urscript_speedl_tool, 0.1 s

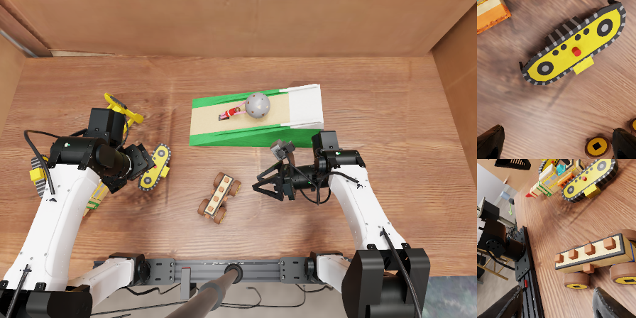R 52 667 165, -92 38 -2, 27 69 67, 43. L -268 677 198, 2 99 15, 82 -10 57, 72. Camera 850, 0 95 33, 100 0 0

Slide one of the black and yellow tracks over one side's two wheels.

speedl(in_tool([0.000, 0.000, 0.000, 0.00, 0.00, 0.00]), a=5) # right
rq_move(126) # right
speedl(in_tool([0.146, -0.066, -0.018, 0.19, -0.04, -0.82]), a=5) # left
rq_move(45) # left
